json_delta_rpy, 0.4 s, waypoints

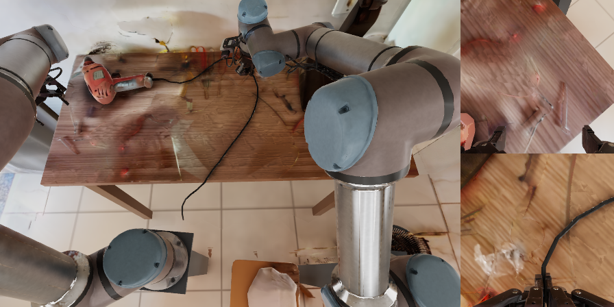R 658 91 56, 21 -1 -98, -75 64 -17, 5. L 386 688 128, -5 -8 -100, -83 56 -1, 88. Camera -7 92 814, 40 5 -91, 9 -100 -2

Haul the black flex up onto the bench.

{"right": {"position": {"x": -2.5, "y": -13.7, "z": -35.8}, "rotation": {"roll": 0.0, "pitch": -0.4, "yaw": 2.1}, "grip": 0.01}, "left": {"position": {"x": -0.2, "y": -0.1, "z": -0.1}, "rotation": {"roll": -0.1, "pitch": 0.0, "yaw": 0.1}}}
